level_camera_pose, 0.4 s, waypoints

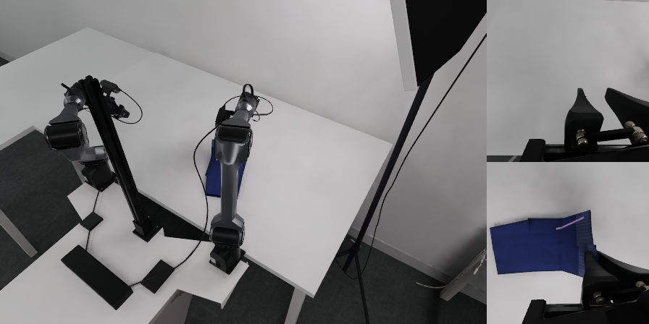R -28 888 974, -24 94 24, 19 -19 96, 12. L -469 842 1065, 35 77 53, 84 -1 -55, 41. Camera 1002, 1 73 69, 100 -1 0
R493722493476594524519481596012 L383710516535577553584499445041

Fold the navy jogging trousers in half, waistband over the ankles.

R494734498475596514520491597000 L383711516535578552584499445041
